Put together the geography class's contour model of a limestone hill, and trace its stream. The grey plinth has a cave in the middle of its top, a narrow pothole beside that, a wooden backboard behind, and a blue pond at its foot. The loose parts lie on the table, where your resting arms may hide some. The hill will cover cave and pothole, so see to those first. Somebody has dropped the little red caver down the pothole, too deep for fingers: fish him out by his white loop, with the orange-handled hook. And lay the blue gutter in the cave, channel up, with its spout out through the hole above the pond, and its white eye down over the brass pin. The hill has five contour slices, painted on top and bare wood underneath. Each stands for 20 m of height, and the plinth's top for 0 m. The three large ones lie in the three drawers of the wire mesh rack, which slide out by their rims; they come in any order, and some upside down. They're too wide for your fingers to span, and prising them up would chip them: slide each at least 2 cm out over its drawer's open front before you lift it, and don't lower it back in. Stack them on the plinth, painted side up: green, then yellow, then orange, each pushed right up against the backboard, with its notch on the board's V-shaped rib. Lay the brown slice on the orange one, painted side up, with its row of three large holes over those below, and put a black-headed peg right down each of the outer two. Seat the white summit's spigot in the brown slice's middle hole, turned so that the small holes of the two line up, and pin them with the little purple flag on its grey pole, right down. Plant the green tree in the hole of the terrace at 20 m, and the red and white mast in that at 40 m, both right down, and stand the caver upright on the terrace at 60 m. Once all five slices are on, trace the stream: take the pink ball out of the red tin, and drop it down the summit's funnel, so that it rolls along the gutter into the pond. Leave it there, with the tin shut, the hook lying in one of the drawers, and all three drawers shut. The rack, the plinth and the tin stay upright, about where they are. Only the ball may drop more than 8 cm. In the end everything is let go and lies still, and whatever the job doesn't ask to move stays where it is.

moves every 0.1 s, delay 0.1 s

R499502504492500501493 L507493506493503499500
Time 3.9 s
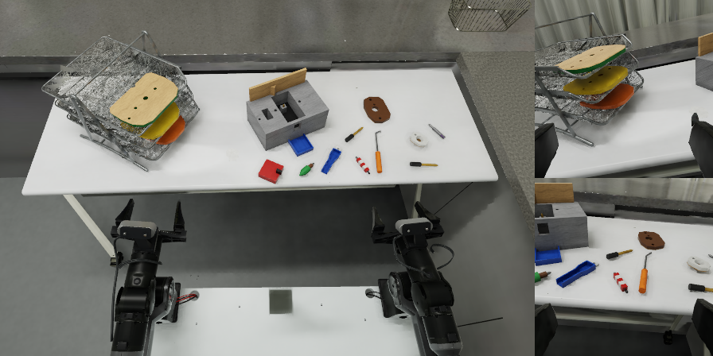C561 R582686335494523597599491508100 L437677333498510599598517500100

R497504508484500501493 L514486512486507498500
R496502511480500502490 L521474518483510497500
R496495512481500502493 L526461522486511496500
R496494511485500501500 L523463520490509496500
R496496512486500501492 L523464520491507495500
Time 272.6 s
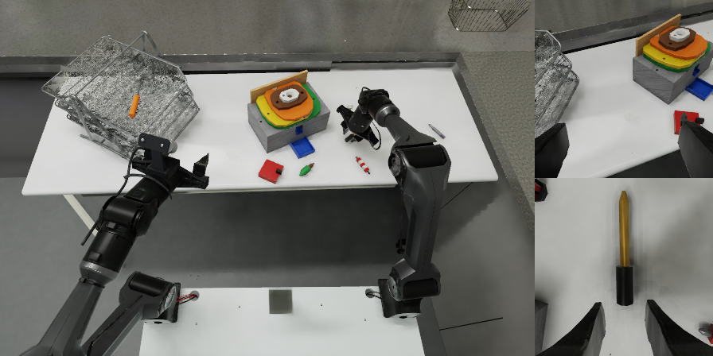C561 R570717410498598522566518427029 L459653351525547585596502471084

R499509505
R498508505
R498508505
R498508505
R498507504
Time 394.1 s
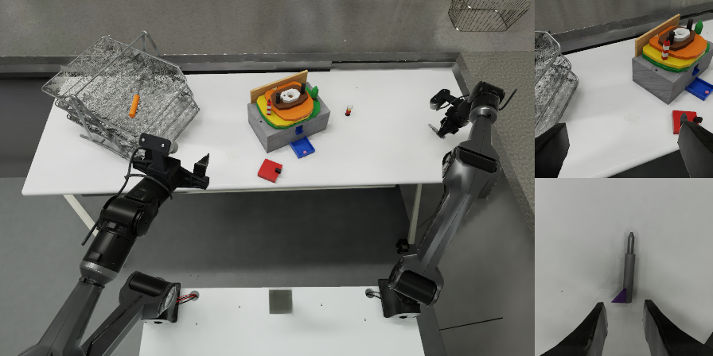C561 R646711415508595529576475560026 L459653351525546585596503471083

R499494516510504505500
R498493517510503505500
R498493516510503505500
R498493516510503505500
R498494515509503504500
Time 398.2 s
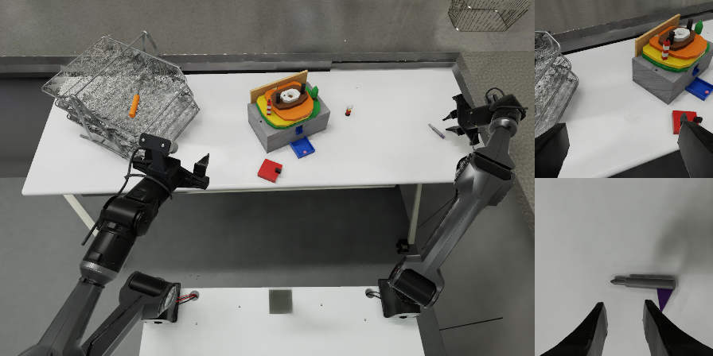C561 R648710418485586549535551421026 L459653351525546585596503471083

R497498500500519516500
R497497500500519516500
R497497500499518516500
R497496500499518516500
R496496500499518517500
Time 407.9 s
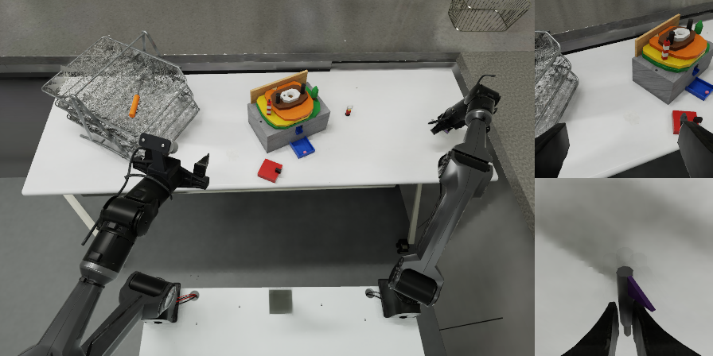C561 R646716421503594534419523445009 L459653351525546585596503471083

R502495500
R502498500
R502501499
R502501499
R501501500
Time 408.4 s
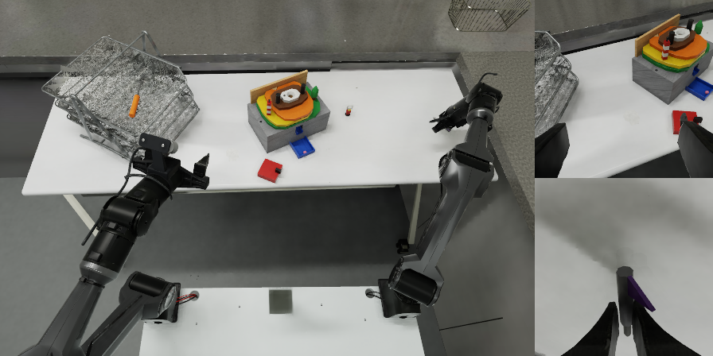C561 R646714421504593536419524446009 L459653351525546585596503471083

hold
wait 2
R487495497499495495491
R474488493497490489491
R476488496498490489491
R472484499500487487491
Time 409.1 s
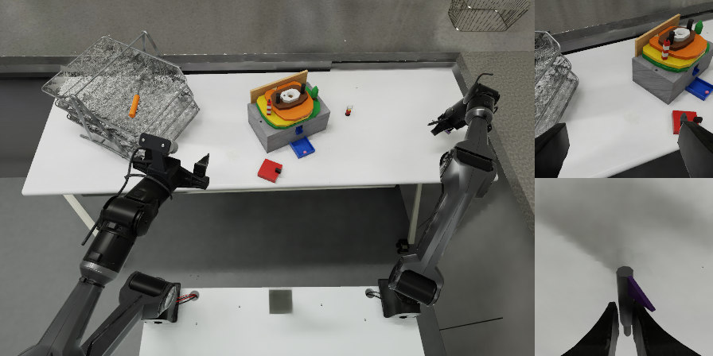C561 R643712419507594533423526442009 L459653351525546585596503471083

R469484497500484486491
R468484494500482483491
R467484495500481482491
R468485497501480482491
R469486498502479482491
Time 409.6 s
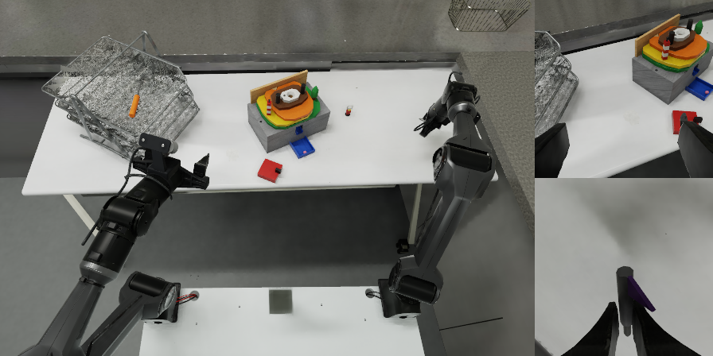C561 R630705416518592535443539428009 L459653351525546585596503471083

R470487499503478483491
R470488500503478483491
R470489501503478483491
R469489502504478483491
R469490503504477483491
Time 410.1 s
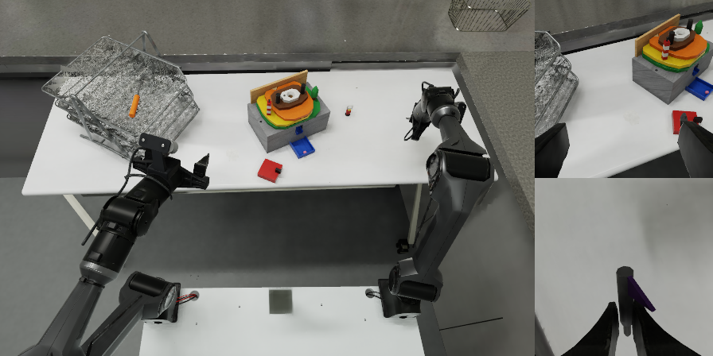C561 R617698413525586544473550418009 L459653351525546585596503471083

R469490503505477484491
R469491504505476484491
R468491505506476485491
R467492506506476485491
R467492506506476485491
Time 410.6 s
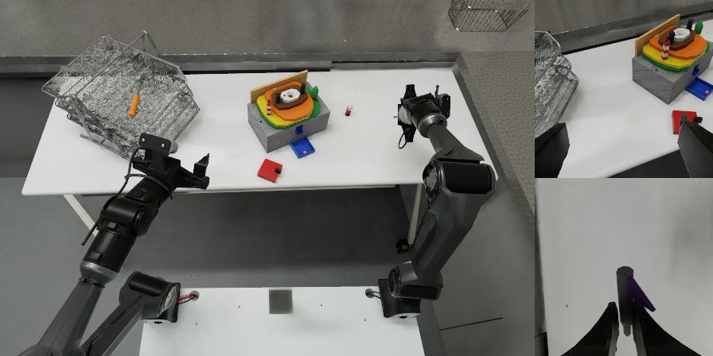C561 R605693412525578557506558419009 L459653351525546585596503471083

R466492506507475485491
R465492506507475486491
R464493507507475486491
R463493507508475486491
R462494507508474487491
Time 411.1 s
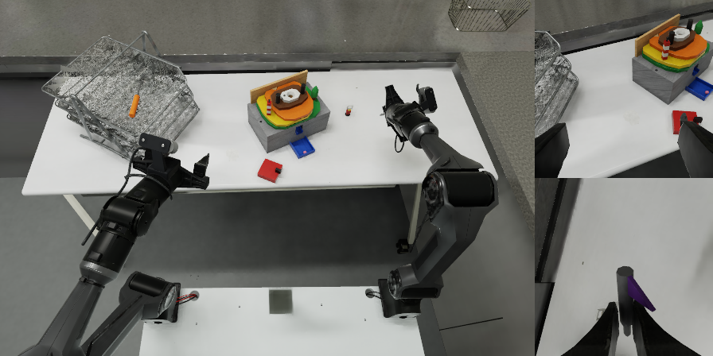C561 R593688412518569570538561431009 L459653351525546585596503471083

R461493507508474488491
R460493507508474488491
R459494506508475488491
R458494506508475488491
R457494505508474489491
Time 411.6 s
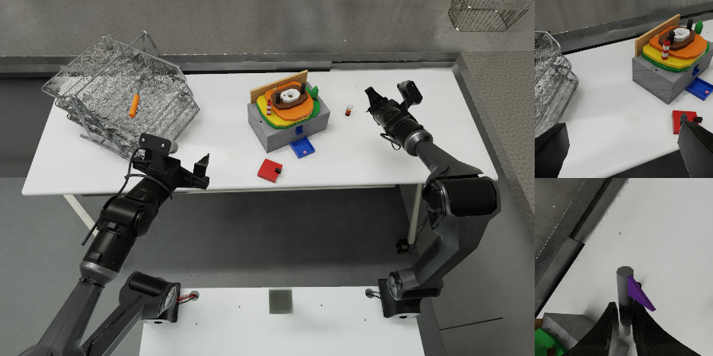C561 R580683413504559581565560453009 L459653351525546585596503471083

R457494505509474490491
R456494505509474490491
R456495505509474490491
R455496505509474490491
R455497505509474491491
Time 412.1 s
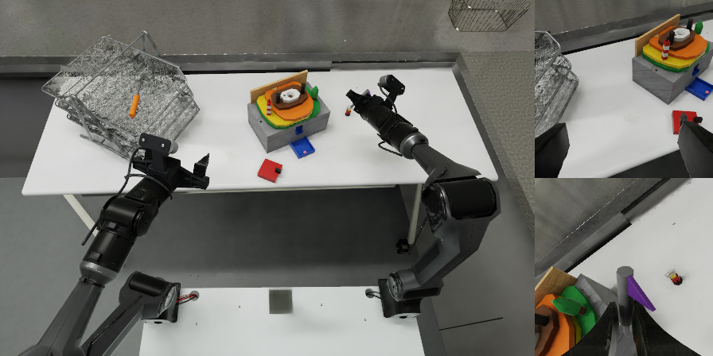C561 R567678415486549586582554483009 L459653351525546585596503471083

R455498505508475491491
R455498506508475492491
R455498507508475492491
R454498507509475493491
R455499507509476494491
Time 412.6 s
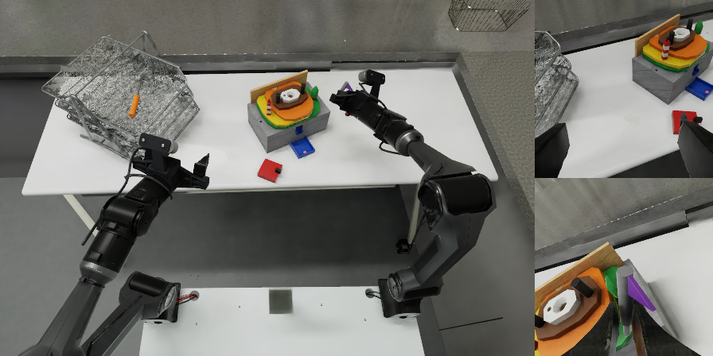C561 R552673416464541584589543517009 L459653351525546585596503471083

R456499507509476494491
R457499508509477494491
R458499508509477494491
R458499508510477494491
R459499508510478494491
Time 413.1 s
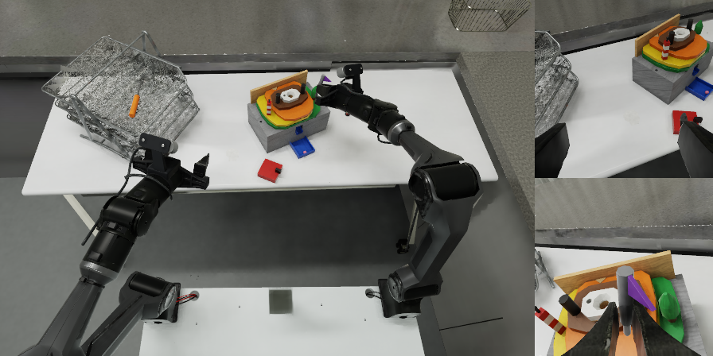C561 R537671419443534575582528549009 L459653351525546585596503471083

R460499508510478494491
R461499509510479495491
R462498509511479495491
R463498509511480496491
R467498508511483497491
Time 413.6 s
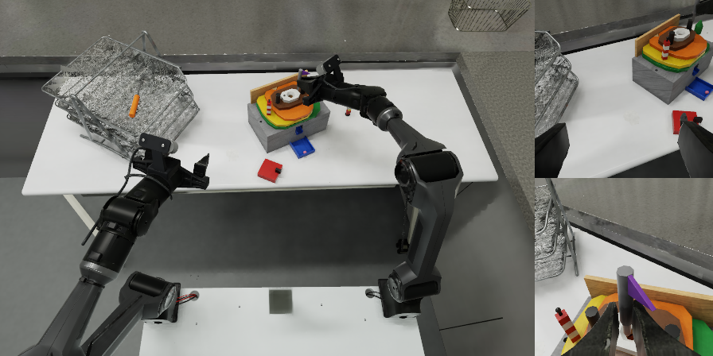C561 R523669423426531560565509575009 L459653351525546585596503471083

R474499506508487499491
R483499504504493501491
R490498503501498503491
R493497503499500504491
R494497503499501505491
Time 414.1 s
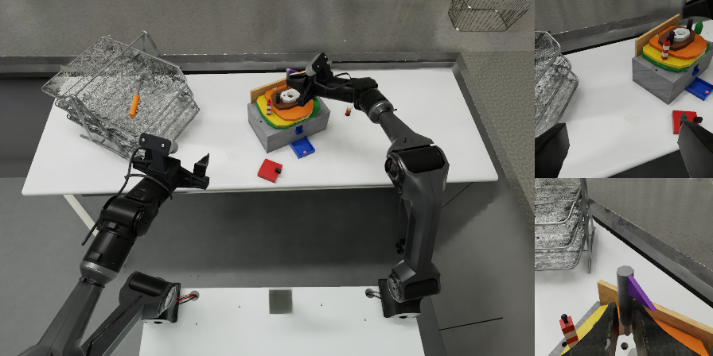C561 R517669424420530551553498585009 L459653351525546585596503471083

R494497503499501505491
R495497503499501505491
R496497502499501504491
R498497502499501503491
R499503502
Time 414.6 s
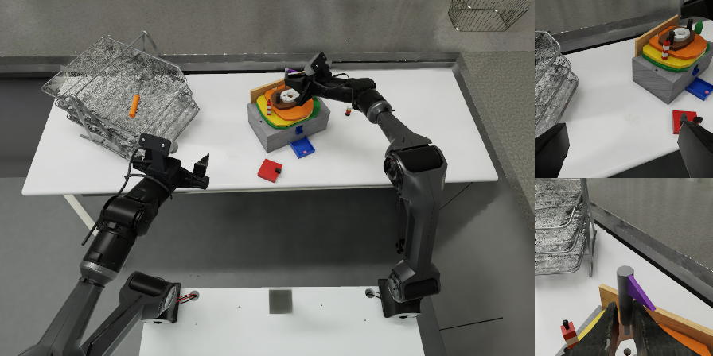C561 R516669425419528551553500585009 L459653351525546585596503471083

R499509502
R500512501
R501513500
R501513500
R501513500
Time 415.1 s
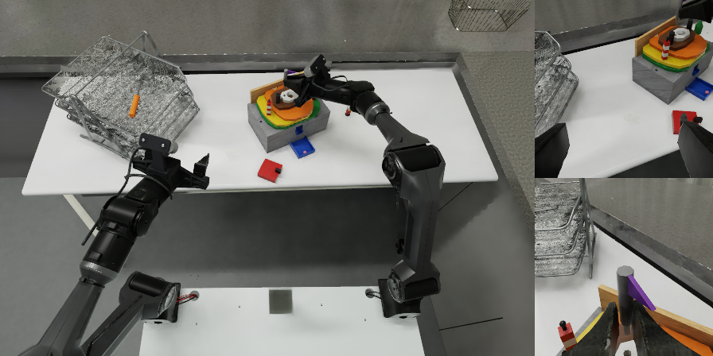C561 R515671425418527551553501585009 L459653351525546585596503471083

R501513499
R501513499
R501511499
R500508499
R500506498
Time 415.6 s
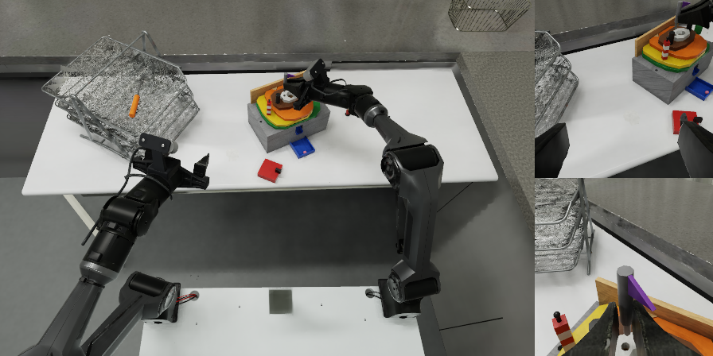C561 R515674426419527552554501584009 L459653351525546585596503471083

R500505498
R500504498
R501504498
R501503498
R500502498
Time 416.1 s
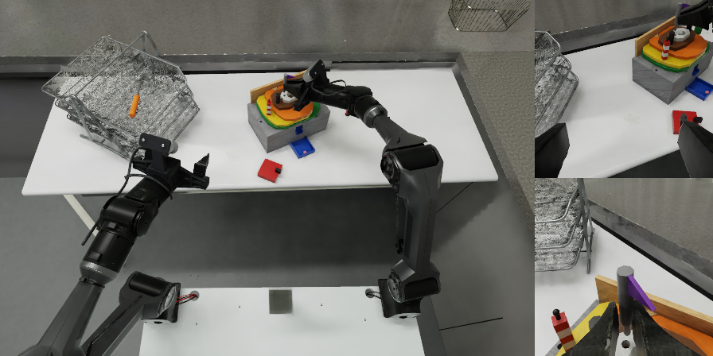C561 R515675425419527552554501584009 L459653351525546585596503471083

hold
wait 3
R501500499
R501502498500500498491
R501501498
hold
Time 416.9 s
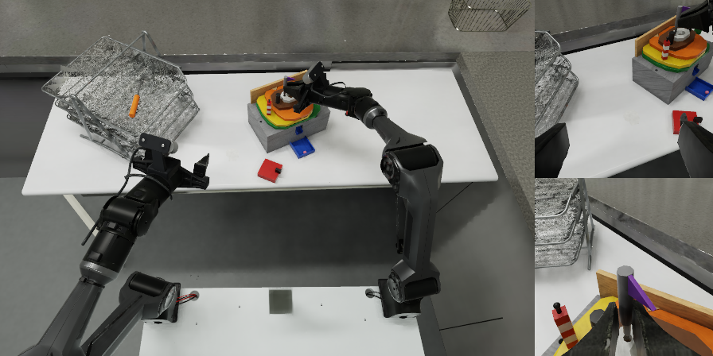C561 R515677425419529551554501584009 L459653351525546585596503471083

R500498499
R500497500
R500497500
R500497500
R500501500
R500505500
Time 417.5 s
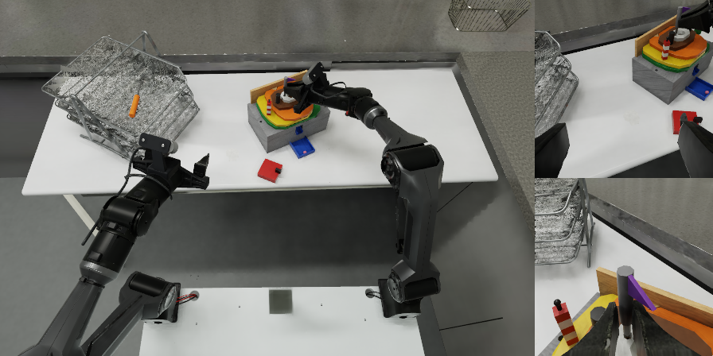C561 R516677425419529551554500584009 L459653351525546585596503471083

R500508500
R500509501
R500510501
R500511501
R500513501
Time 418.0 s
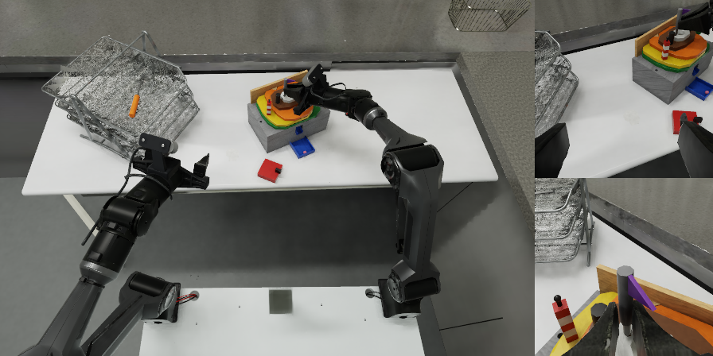C561 R516678424419529552554499584009 L459653351525546585596503471083

R500515501
R499516501
R500517501
R500515501
R500510501
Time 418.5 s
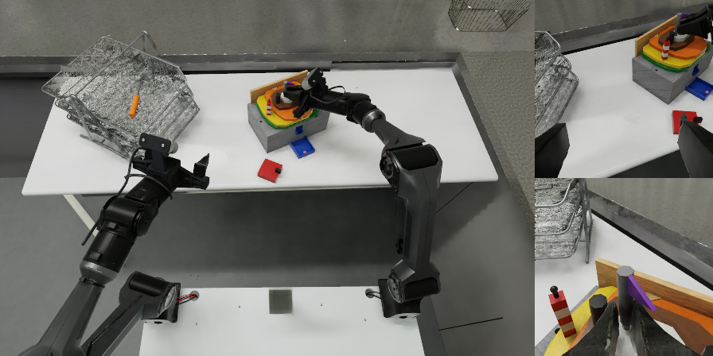C561 R516681424420529552554499584009 L459653351525546585596503471083

R499508500
R500508500
R500508500
R500508500
R500507500
R500506500
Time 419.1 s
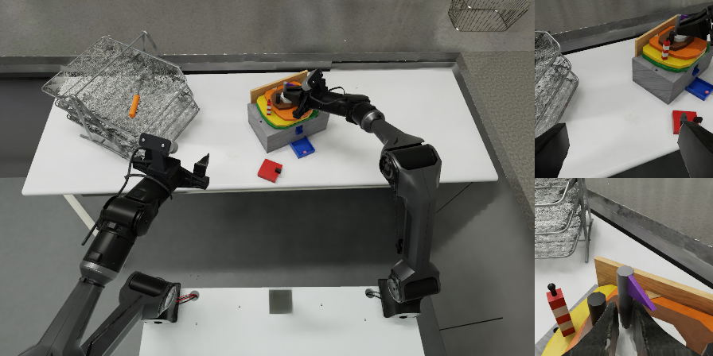C561 R515682424420529552554500584009 L459653351525546585596503471083

R500504500
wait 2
R500500499
R500499499
R500499499500499500514
R500499499500499500507
hold
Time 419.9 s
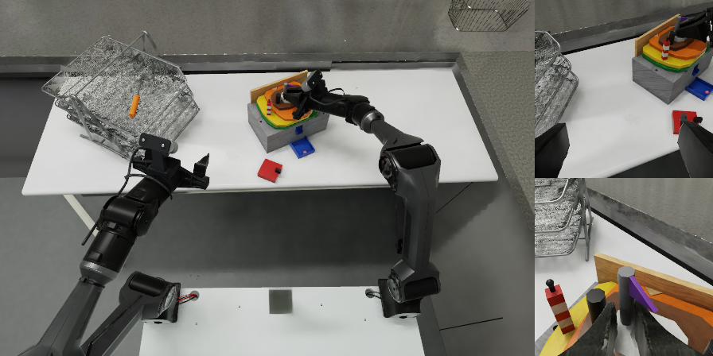C561 R515683424420529552554500584015 L459653351525546585596503471083

R501497500
R501495500
R501495500
R501495501
R508493496
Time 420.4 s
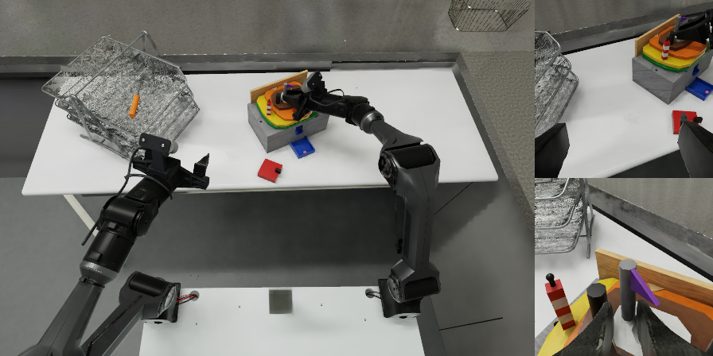C561 R515684424419530551553500585016 L459653351525546585596503471083

R515491493
R513492493
R513493492
R511495491
R511495491
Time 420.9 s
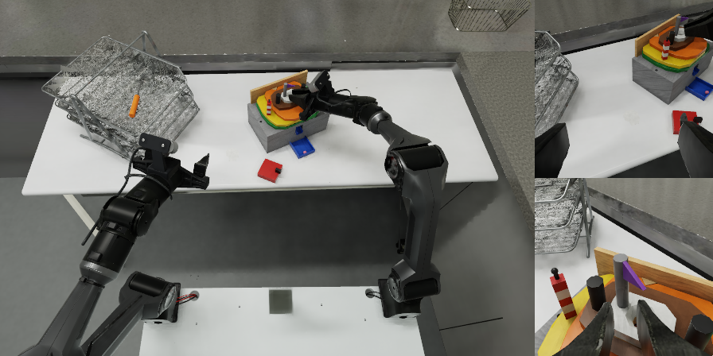C561 R520682422419529551554501584016 L459653351525546585596503471083

R510495492
R508496493
R507497493
R506498494
R507498494
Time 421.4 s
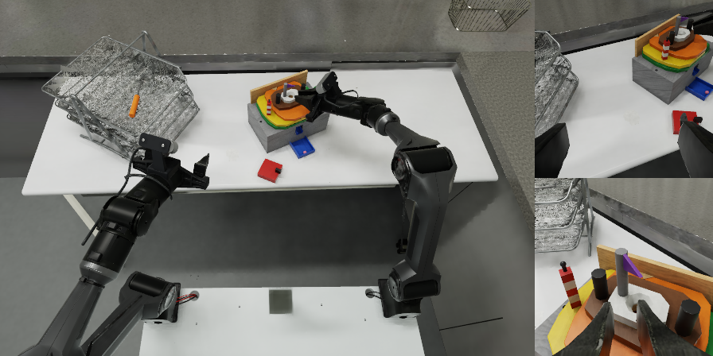C561 R524680420419529551554501584016 L459653351525546585596503471083

R505499495
R503500496
R501501497
R500501498
R500501498
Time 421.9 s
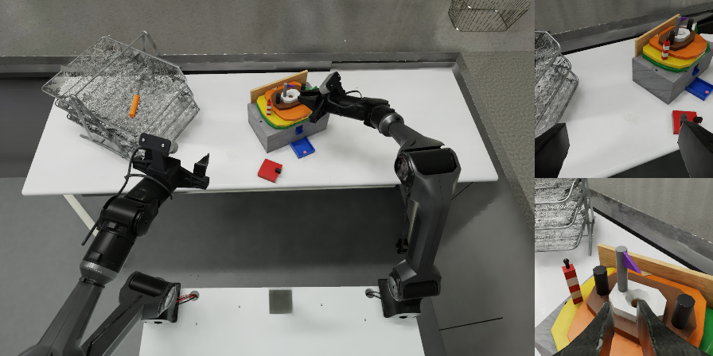C561 R526679419419529551554501584016 L459653351525546585596503471083

R500501498
hold
hold
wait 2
R515503500498508499504
R530506500497515498500
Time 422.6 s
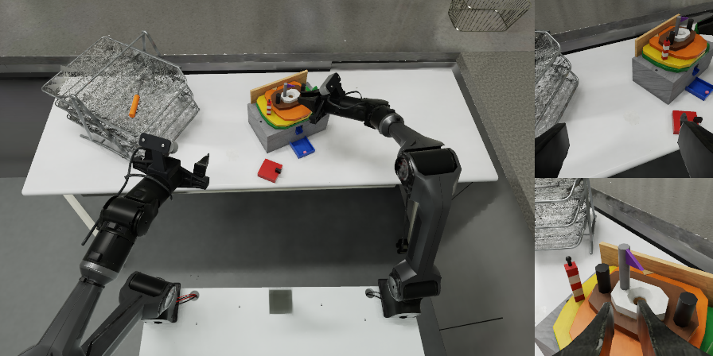C561 R526680418419530551554501584017 L459653351525546585596503471083

R527505502498514498500
R532507505498517498506
R536509504497519497506
R542512505496522495508
R545512506496523494506
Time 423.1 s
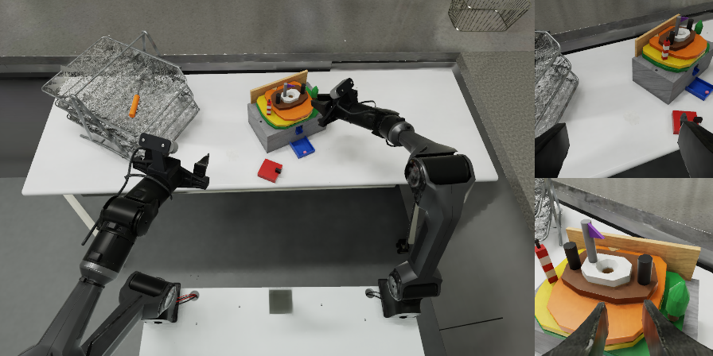C561 R539682417433534566571501571026 L459653351525546585596503471083

R544514506495523493508
R542514506495523493506
R539515506494522492508
R537516506494521491506
R533517507493520491508
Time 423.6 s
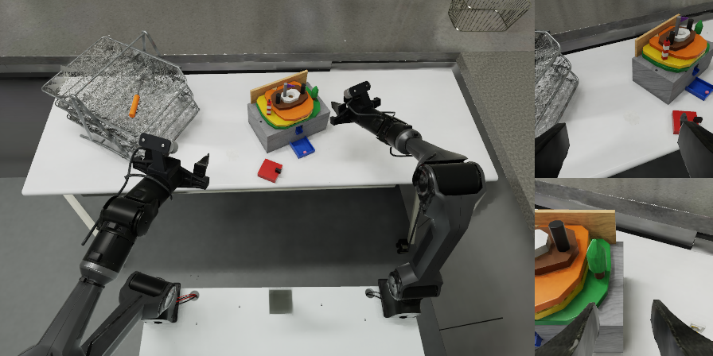C561 R557686420462543582590498543039 L459653351525546585596503471083

R530518508492518491505
R527518509490517491505
R525517512489517491500
R522518514487516492500
R521520515486515493500
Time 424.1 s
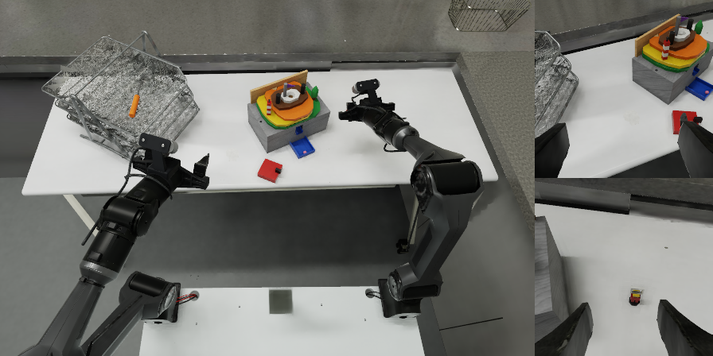C561 R571691423492556582599492515047 L459653351525546585596503471083

R518521516484514495500
R515521518483513497500
R508520520482510499500
R502518520484506501500
R499514516487503501500
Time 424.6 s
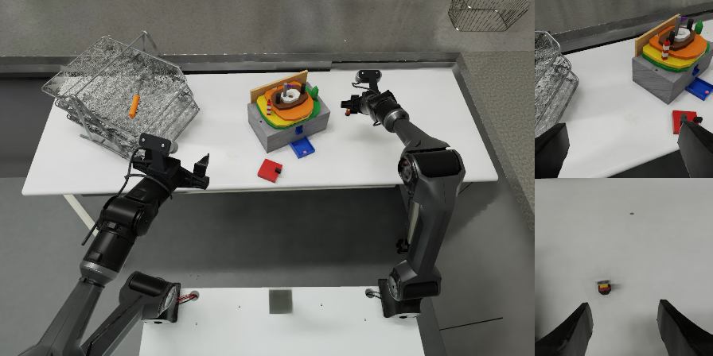C561 R577699429508574566600495494047 L459653351525546585596503471083

R497510513491500500500
R497506512494499499500
R498503511496498498500
R499502510497498498500
R499502509498498498500
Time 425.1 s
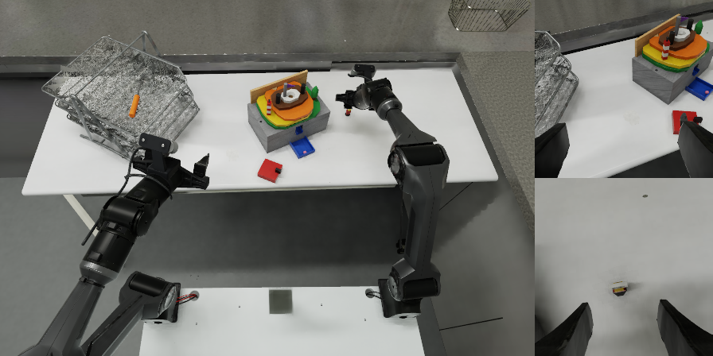C561 R574703434504583556600501492047 L459653351525546585596503471083

R500501509498498497500
R501501508498498497500
R502500507498498497500
R503499505499498496500
R505497503500498495500
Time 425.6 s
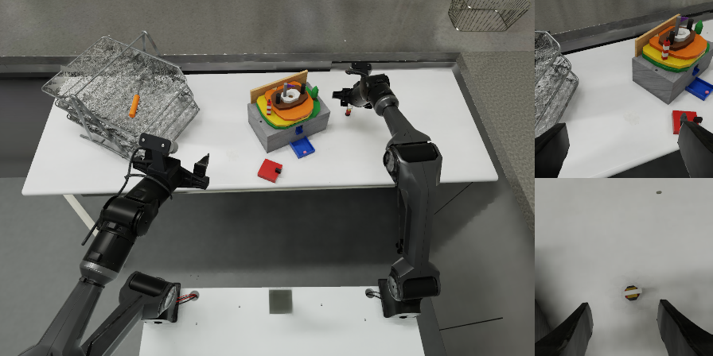C561 R571705436500585553600505492047 L459653351525546585596503471083

R507496503501499495500
R507496503501499495500
R507496503501499495500
R507497502501499495500
R507497502501499495500
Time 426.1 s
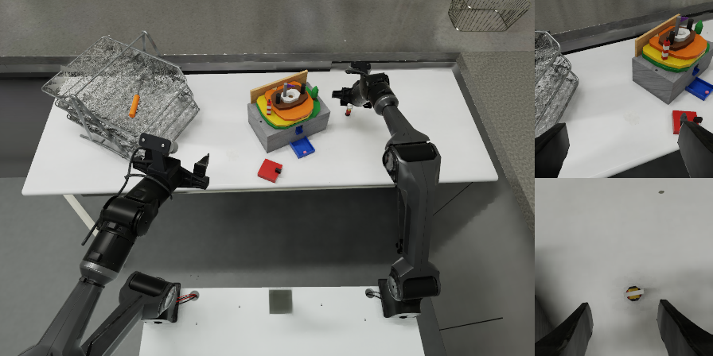C561 R571705437500585552600504493047 L459653351525546585596503471083

R505498502501499496500
R503498501
hold
hold
hold
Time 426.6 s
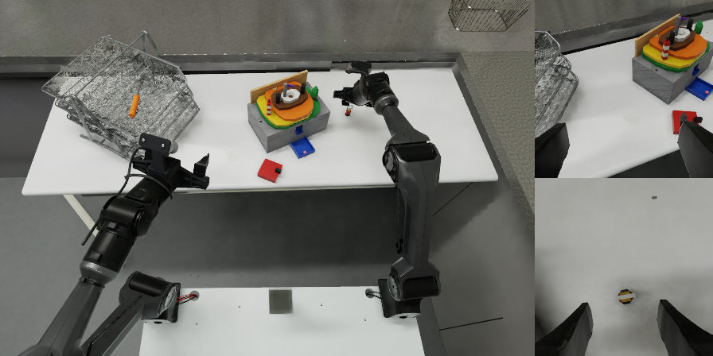C561 R573704437503585553600500494047 L459653351525546585596503471083

hold
R500510503500496500500
R500518506500492500500
R500518506500492500500
R499519506500493501495
R498517506501494501495
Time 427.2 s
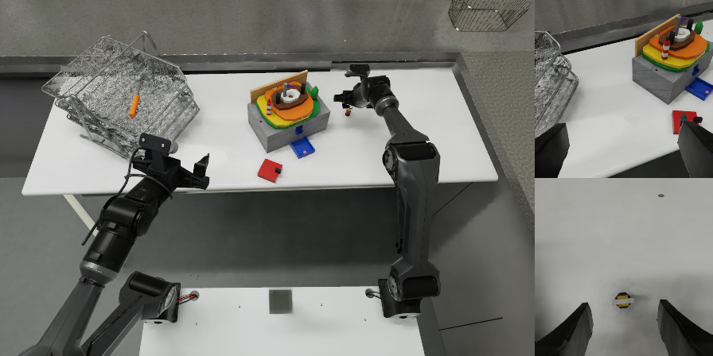C561 R573709438500585552600499501046 L459653351525546585596503471083

R498513506501495502500
R498511505501497502500
R498510504
R497507505
R497507505
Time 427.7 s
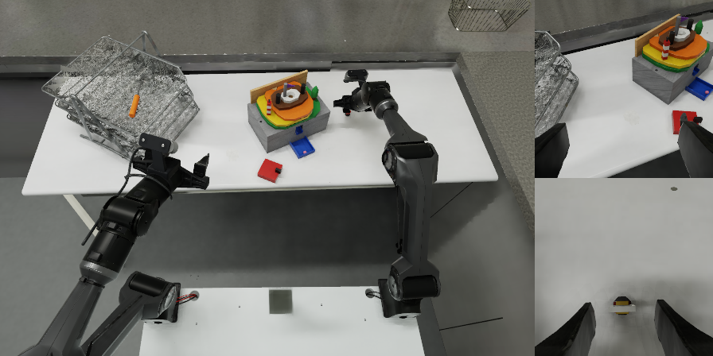C561 R574715439497585552600499507043 L459653351525546585596503471083

R497506505
R497506505
R497502505
R497499504
R497497503
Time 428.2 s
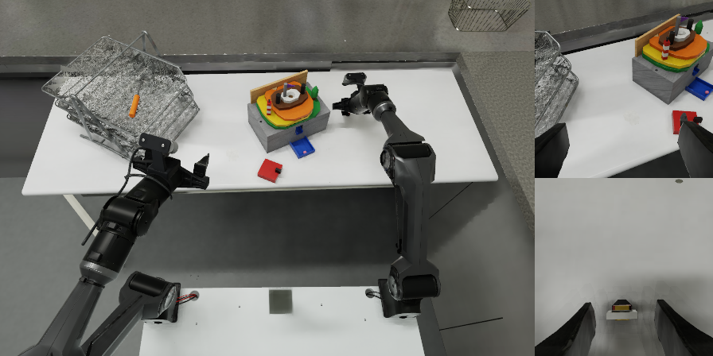C561 R574718440497586552600499507043 L459653351525546585596503471083

R497497503
R497497503
R497497503
R498497502
R498498502
hold
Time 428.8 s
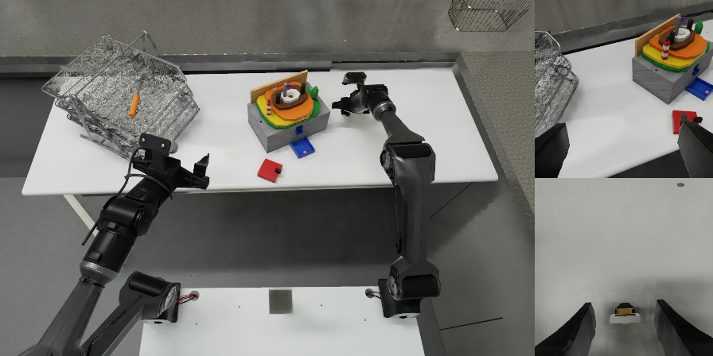C561 R573718441496585553600500507043 L459653351525546585596503471083

R500499500500500500466
R500500500500500500466
R500501500500500500481
R500501499500500500492
R500501499500500500492
